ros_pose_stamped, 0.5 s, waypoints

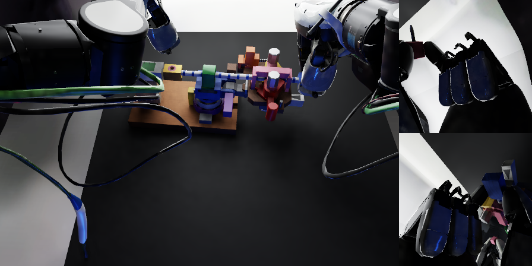R 480 -120 92, 12 47 -87, -99 16 -5, 20, tips 40 94 67, 43 48 72, 23 74 4, 38 72 -10, 49 71 -26. L 562 92 123, 33 -64 -69, 94 26 20, 13, tips 34 -91 72, 34 -51 74, 17 -76 7, 31 -76 -4, 42 -80 -24. Camera 138 46 463, 56 0 -83, -4 -100 -3
right_pose: {position: {x: 0.4796, y: -0.1202, z: 0.0922}, orientation: {x: -0.632, y: 0.733, z: 0.144, w: 0.206}}
right_gripper: {position: 0.0202}
right_thumb: {thumb_x: 0.0398, thumb_y: 0.0941, thumb_z: 0.0666}
right_index: {index_x: 0.0429, index_y: 0.0477, index_z: 0.0717}
right_middle: {middle_x: 0.0230, middle_y: 0.0743, middle_z: 0.0045}
right_ring: {ring_x: 0.0380, ring_y: 0.0718, ring_z: -0.0095}
right_little: {little_x: 0.0494, little_y: 0.0705, little_z: -0.0260}
left_pose: {position: {x: 0.5624, y: 0.0920, z: 0.1228}, orientation: {x: 0.586, y: 0.709, z: -0.155, w: 0.361}}
left_gripper: {position: 0.0128}
left_thumb: {thumb_x: 0.0345, thumb_y: -0.0912, thumb_z: 0.0720}
left_index: {index_x: 0.0345, index_y: -0.0506, index_z: 0.0736}
left_middle: {middle_x: 0.0171, middle_y: -0.0764, middle_z: 0.0074}
left_ring: {ring_x: 0.0310, ring_y: -0.0756, ring_z: -0.0038}
left_little: {little_x: 0.0423, little_y: -0.0795, little_z: -0.0242}

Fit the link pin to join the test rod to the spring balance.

right_pose: {position: {x: 0.4795, y: -0.1204, z: 0.0920}, orientation: {x: -0.632, y: 0.733, z: 0.144, w: 0.206}}
right_gripper: {position: 0.0000}
right_thumb: {thumb_x: 0.0400, thumb_y: 0.0946, thumb_z: 0.0666}
left_pose: {position: {x: 0.5282, y: 0.0886, z: 0.1353}, orientation: {x: 0.473, y: 0.718, z: -0.223, w: 0.459}}
left_gripper: {position: 0.0000}
left_thumb: {thumb_x: 0.0345, thumb_y: -0.0920, thumb_z: 0.0722}
left_index: {index_x: 0.0345, index_y: -0.0504, index_z: 0.0737}
left_middle: {middle_x: 0.0172, middle_y: -0.0764, middle_z: 0.0074}
